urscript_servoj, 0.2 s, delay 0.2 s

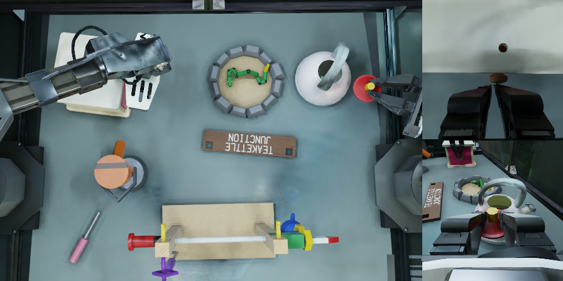R joints -121 -2 74 77 77 -162, 200 -344 109, 36 89 -27, 93 -37 2, 15. L joints 30 25 3 11 79 -148, 222 152 61, 3 33 -94, 99 -13 -1, 2. Camera 2 -8 858, 12 0 -99, -1 -100 0
servoj([-2.1178, -0.0388, 1.2869, 1.3455, 1.3496, -2.8346]) # right
rq_move(191) # right
servoj([0.5227, 0.4291, 0.0493, 0.1962, 1.3757, -2.5745]) # left
rq_move(247) # left

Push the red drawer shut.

servoj([-2.0701, -0.0060, 1.2818, 1.4211, 1.3357, -2.8441]) # right
rq_move(255) # right
rq_move(249) # left
